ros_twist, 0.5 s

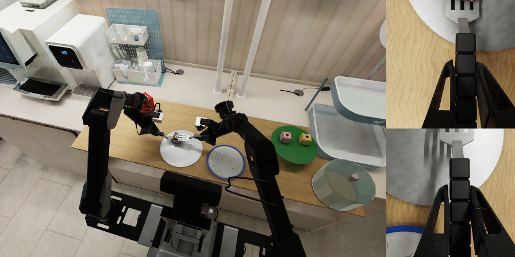R 405 54 120, 1 65 -76, 99 8 9, 16. L 386 268 102, 8 -48 -88, -99 -15 0, 16. Camera -95 -41 904, 56 15 -82, 26 -97 0

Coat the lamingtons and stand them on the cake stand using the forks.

right_twist: {linear: {x: 0.004, y: -0.048, z: -0.001}, angular: {x: -0.01, y: 0.00, z: 0.01}}
right_gripper: {position: 0.000}
left_twist: {linear: {x: -0.001, y: -0.001, z: 0.000}, angular: {x: 0.00, y: 0.00, z: 0.00}}
left_gripper: {position: 0.000}
